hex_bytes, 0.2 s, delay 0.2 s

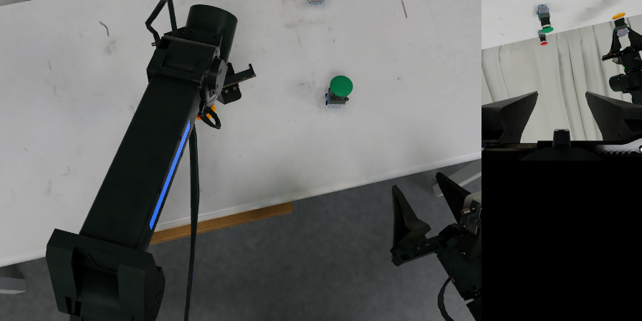R 239 596 149, -35 21 91, -93 -22 -30, 71. L -66 692 325, -7 95 31, -94 4 -35, 42. Camera 817, 0 95 30, 100 0 0

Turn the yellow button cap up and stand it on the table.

85788B8E57088F192A29A8677EF72D9907D3728FFF
